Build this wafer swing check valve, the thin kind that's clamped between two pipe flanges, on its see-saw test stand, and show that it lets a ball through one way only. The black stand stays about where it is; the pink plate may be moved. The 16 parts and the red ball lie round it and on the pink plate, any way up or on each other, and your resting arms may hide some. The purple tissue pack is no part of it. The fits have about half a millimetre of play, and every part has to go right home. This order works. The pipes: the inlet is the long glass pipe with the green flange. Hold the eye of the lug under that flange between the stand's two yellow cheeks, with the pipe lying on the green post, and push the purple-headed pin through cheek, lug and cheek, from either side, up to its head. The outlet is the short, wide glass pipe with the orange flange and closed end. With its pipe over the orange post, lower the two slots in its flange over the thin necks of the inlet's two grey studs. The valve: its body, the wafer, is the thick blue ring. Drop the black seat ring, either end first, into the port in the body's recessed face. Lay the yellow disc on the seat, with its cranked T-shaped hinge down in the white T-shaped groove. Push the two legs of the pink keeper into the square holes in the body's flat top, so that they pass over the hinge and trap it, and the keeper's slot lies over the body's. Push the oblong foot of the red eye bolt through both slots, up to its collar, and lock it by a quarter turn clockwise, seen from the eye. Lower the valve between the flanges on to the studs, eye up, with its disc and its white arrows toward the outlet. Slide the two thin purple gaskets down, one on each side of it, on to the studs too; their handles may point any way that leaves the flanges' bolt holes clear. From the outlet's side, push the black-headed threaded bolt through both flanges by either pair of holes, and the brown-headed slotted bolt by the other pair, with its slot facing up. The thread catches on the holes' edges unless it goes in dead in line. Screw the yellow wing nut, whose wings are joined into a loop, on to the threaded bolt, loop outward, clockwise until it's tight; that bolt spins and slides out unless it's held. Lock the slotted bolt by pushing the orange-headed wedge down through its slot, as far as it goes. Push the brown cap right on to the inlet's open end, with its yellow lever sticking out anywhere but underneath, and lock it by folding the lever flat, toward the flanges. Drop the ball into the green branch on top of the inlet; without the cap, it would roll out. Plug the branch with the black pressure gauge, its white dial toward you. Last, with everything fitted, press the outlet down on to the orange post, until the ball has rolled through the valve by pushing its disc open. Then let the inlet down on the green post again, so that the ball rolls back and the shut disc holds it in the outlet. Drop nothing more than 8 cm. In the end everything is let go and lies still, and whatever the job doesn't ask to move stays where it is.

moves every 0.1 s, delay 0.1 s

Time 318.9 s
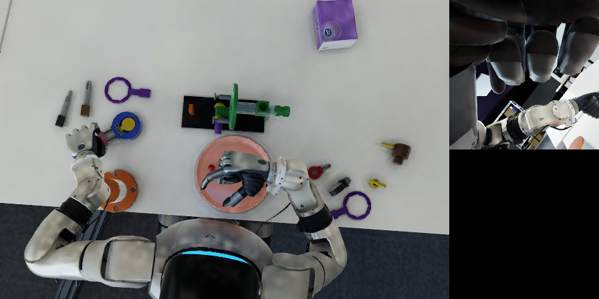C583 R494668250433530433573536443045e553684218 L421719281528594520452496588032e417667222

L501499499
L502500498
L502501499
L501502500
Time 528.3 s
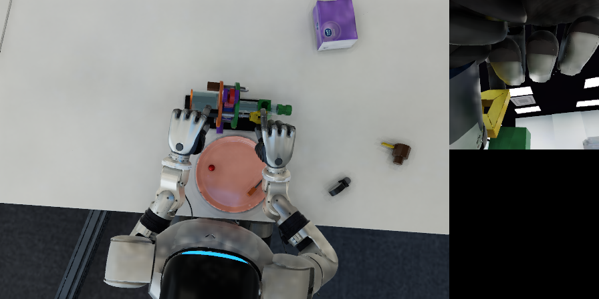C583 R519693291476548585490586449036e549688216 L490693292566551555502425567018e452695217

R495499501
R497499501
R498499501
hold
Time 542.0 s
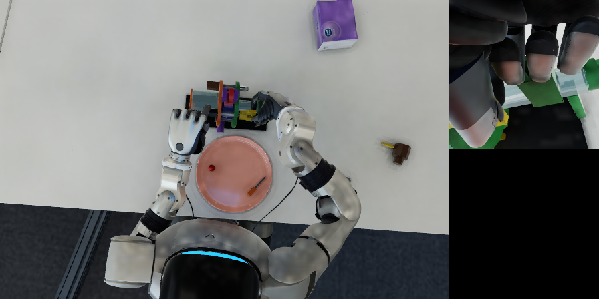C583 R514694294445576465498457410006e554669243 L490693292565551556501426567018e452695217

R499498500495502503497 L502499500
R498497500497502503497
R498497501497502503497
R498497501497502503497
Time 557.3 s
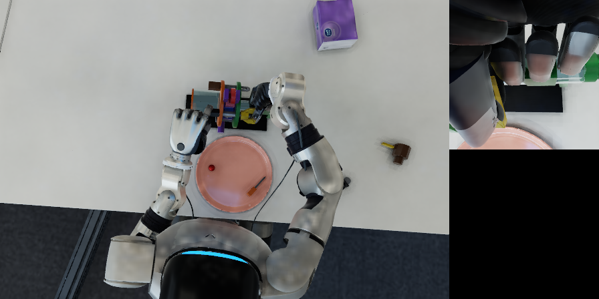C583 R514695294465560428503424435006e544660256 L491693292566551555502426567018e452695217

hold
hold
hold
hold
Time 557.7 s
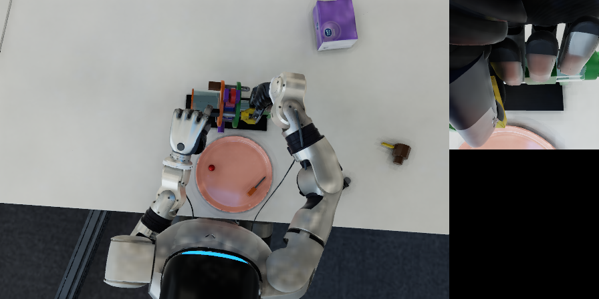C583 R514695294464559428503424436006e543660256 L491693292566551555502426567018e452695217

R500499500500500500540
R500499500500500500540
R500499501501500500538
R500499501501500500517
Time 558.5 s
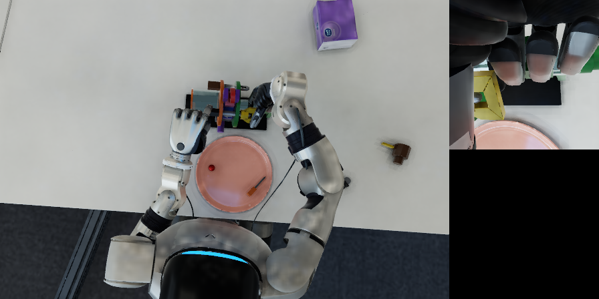C583 R515694293465558426504422437050e544660255 L491693292566551555502426567018e452695217

R499502502
R500502503517502501500
R501502503531503503500
R501500504542504503500
R501497506544505503500
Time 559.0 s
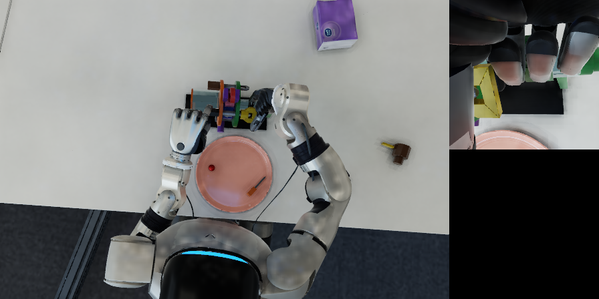C583 R515695292462573443505440420050e550665249 L491693292566551555502426567018e452695217

R501494507545505504500
R502490509546505504500
R502487509547504504500
R501486509547504504500
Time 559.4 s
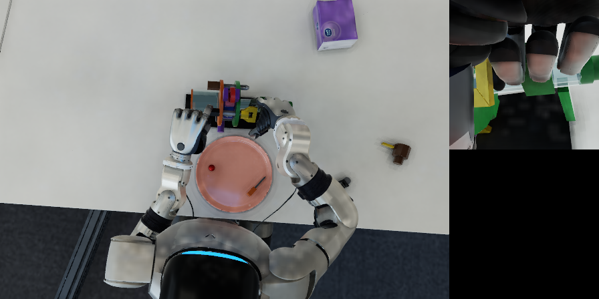C583 R515697292455588485501484401051e555675235 L491693292566551555502426567018e452695217

R500486508547503503500
R499488505546502503500
R498489503545502503500
R497490502544502504500
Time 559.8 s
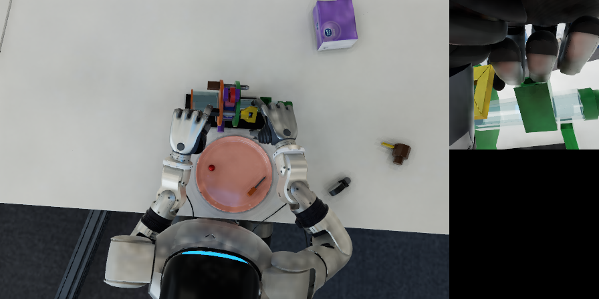C583 R516695293452583528496530405051e554683223 L491693292566551555502426567018e452695217

R497493501540502504500
R497496500536501503500
R496499498533501503500
R495501497532501503500
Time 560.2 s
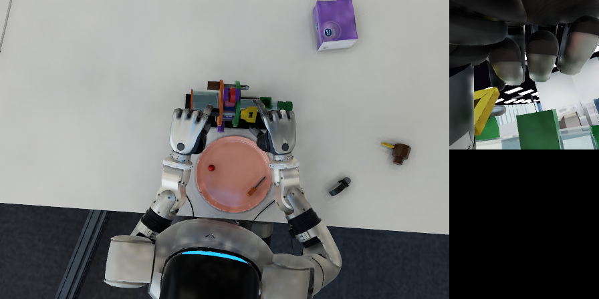C583 R516692294451558565490570430051e550687216 L491693292566551555502426567018e452695217

R495503496520500502500
R496503496509499500500
R496502496
R496501497
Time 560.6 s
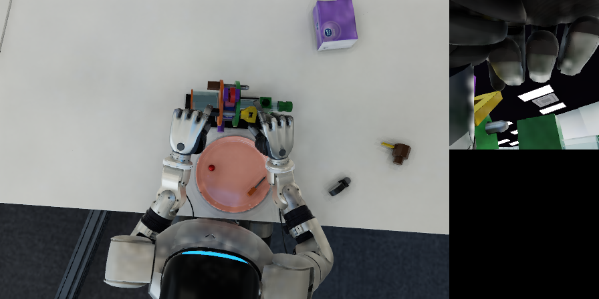C583 R516693293452541577488584447051e547689217 L491693292566551555502426567018e452695217

R496501497
R496500497
R496500497
R497500498
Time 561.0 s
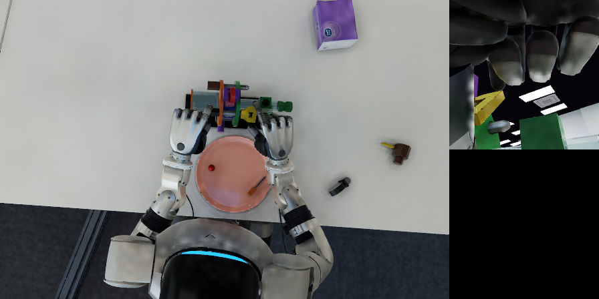C583 R516693293451541577489585448051e547689217 L491693292566551555502426567018e452695217

hold
hold
hold
R500500500500500500470
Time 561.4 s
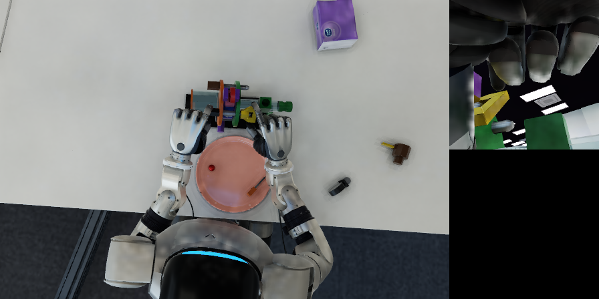C583 R515693293451541577489584448051e547689217 L491693292566551555502426567018e452695217

R500500500500500500470
R500500500500500500486
R500500500499500501490
R500500500499500501490
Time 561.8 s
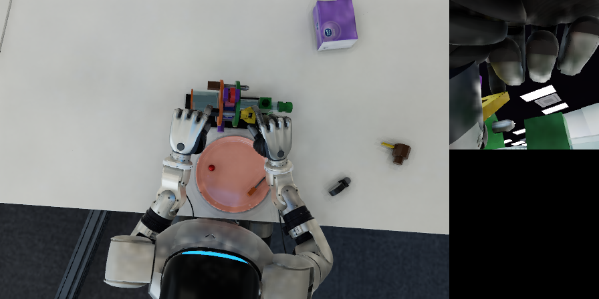C583 R515693293451541577489584448036e547689217 L491693292566551555502426567017e452695217

R501500500500500501490
hold
hold
hold
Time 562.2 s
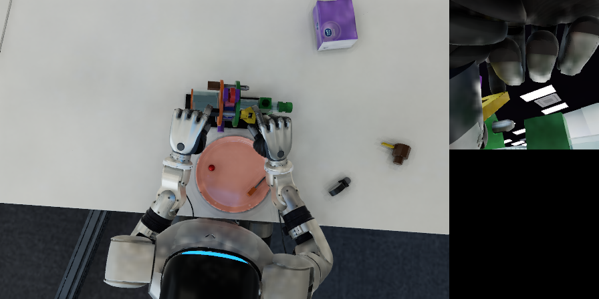C583 R515693292451541577489584448036e547689217 L491693292566551555502426567017e452695217

hold
R500500500487499500490
R500500500475498500490
R500499500466498501490
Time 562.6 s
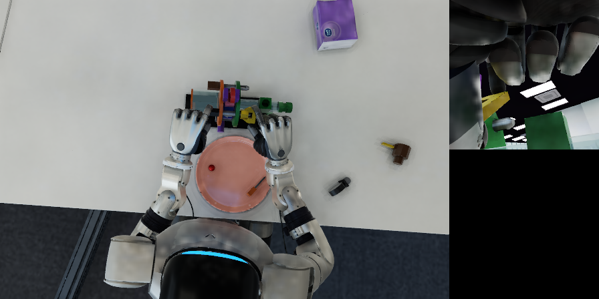C583 R515693293450547573490580441036e548688217 L491693292566551555502426567017e452695217

R500499500464498501490
R500499500464498501490
R501500500464498501490
R501500500464498501490
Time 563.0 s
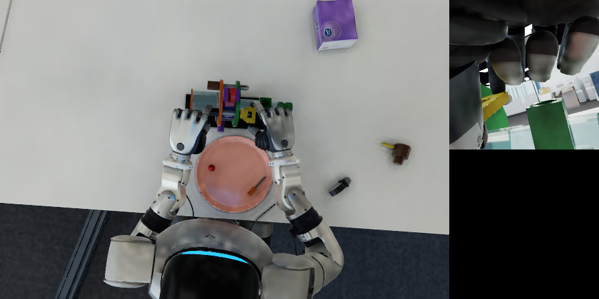C583 R515692293448572545492549413036e552685218 L491693292566551555502426567017e452695217

R502500499463499501490
R502500499463499502490
R502501499463499502490
R502501500464499502490
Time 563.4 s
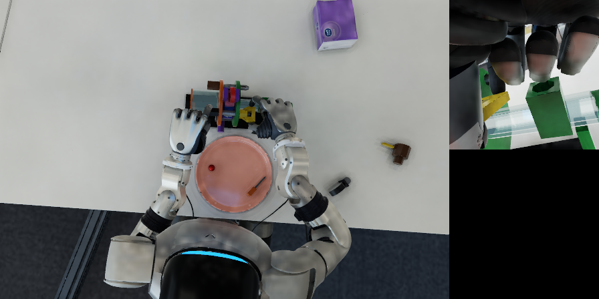C583 R514692294446584509495507400036e554680229 L491693292566551555502426567017e452695217

R502501500464499501490
R502501500476500501490
R502501500488501501490
R502500500496501501490
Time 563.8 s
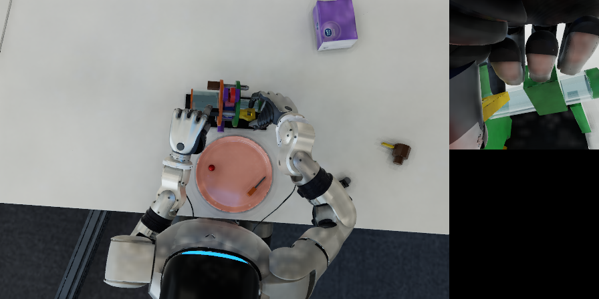C583 R514693294445581479498473404036e554673239 L491693292566551555502426567017e452695217

hold
hold
hold
hold
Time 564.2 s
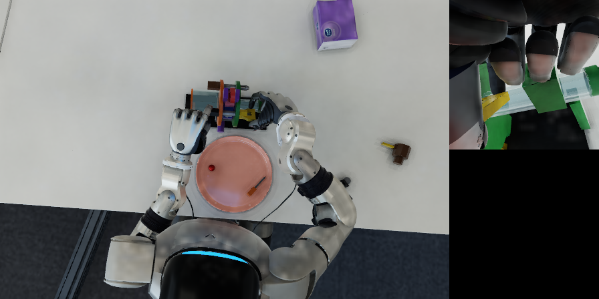C583 R514693294445580477498471404036e554673240 L491693292566551555502426567017e452695217

hold
hold
R501500501501501500522
R501500501501501499522
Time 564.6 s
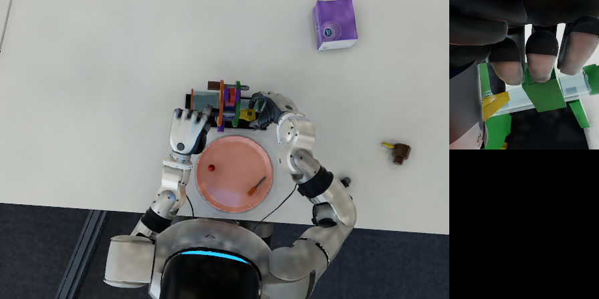C583 R515693294445580476498470405037e554673240 L491693292566551555502426567017e452695217

R501499501501501499514
hold
R499498501
R499498500
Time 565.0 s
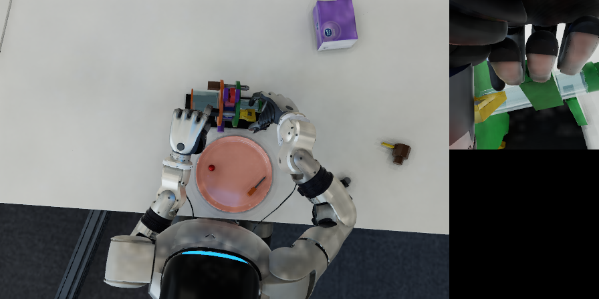C583 R515693294444580476497470405050e554673240 L491693292566551555502426567017e452695217

hold
R500499501486496500500
R502500501471493500500
R503503499459492501500
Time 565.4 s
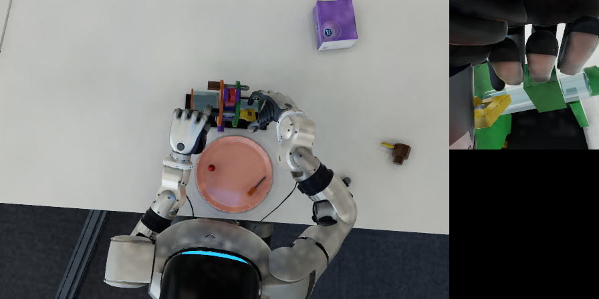C583 R515692295446579470499464407051e553671243 L491693292566551555502426567017e452695217

R502507495455492501500
R502507495455492501500
R503506495455492501500
R504505489459494500500
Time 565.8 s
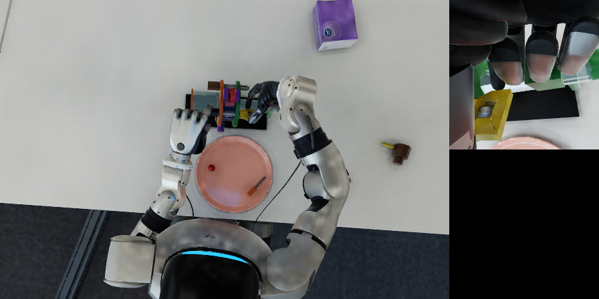C583 R514692296452554431508425435051e545660255 L491693292566551555502426567017e452695217

R507505489474498500500
R508506489486500500500e475492506
R507505495495501500500e491498502
R505505496496502499500
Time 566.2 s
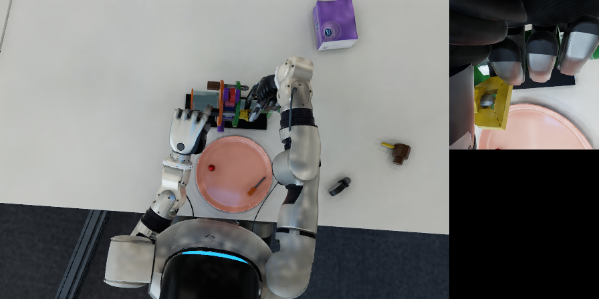C583 R513692294456534417512411456051e531653261 L491693292566551555502426567017e452695217

R504505496496502499500
R504505496496502498500
R504505496497501499500
R504505496497501499500
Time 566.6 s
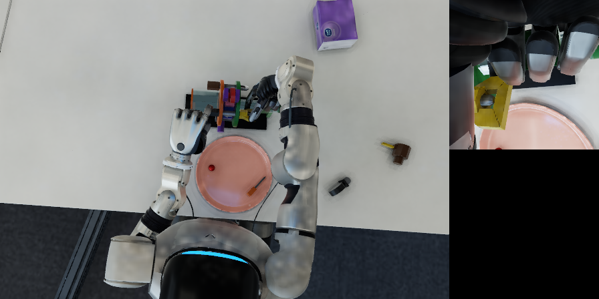C583 R513692294455534417513411457051e530653261 L491693292566551555502426567017e452695217

R503505496497501499500
R503505496497501499500
R503505496497501499500
R504505496497502499500
R504505496497502499500
R504505496497502499500
R504505496497502499500e496501500
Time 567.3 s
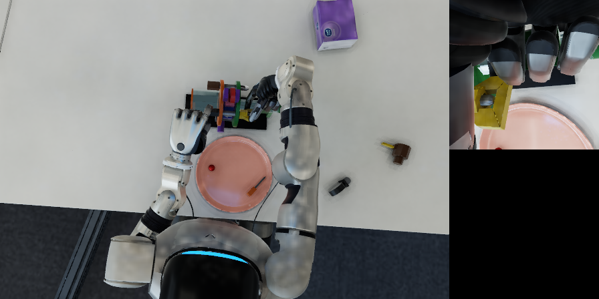C583 R513692294455534417513411457051e530653261 L491693292566551555502426567017e452695217

R503504497e500502500
R501502499499500500500e497500500
R500500500e496500501
Re497501500
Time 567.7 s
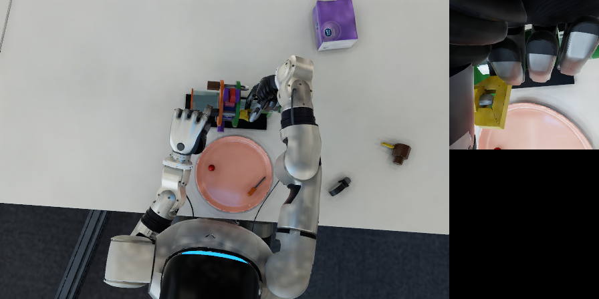C583 R513692294456534417512411457051e531653261 L491693292566551555502426567017e452695217

hold
hold
hold
hold
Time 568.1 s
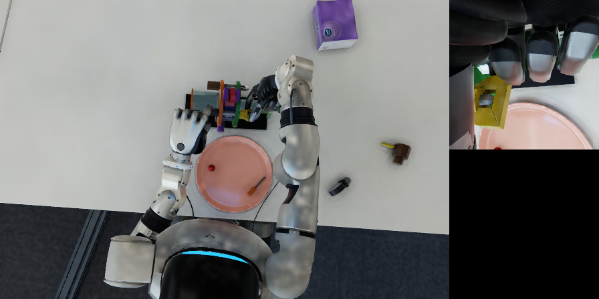C583 R514692294456534417513411457051e530653261 L491693292566551555502426567017e452695217

hold
hold
R502502501511498494500
R504503501521496489500
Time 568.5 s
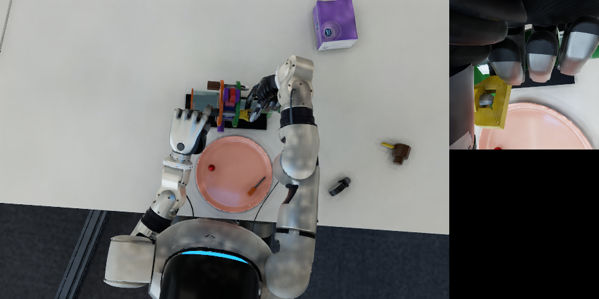C583 R514692294455535418511411456051e532653261 L491693292566551555502426567017e452695217

R500503499530495488500
R494503501534496489500
R493502503537499494500
R494500505539501497500
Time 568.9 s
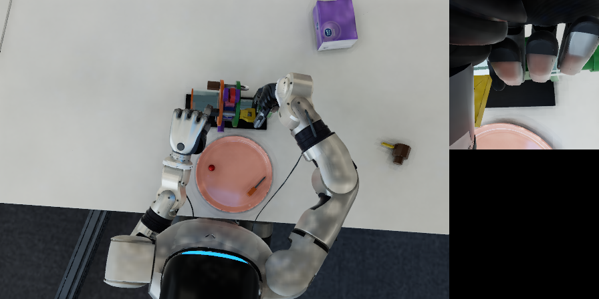C583 R517694293463562431502426433051e548653255 L491693292566551555502426567017e452695217

R494497507541502498500
R495495509541502498500
R496491509541502499500
R496489510542503499500
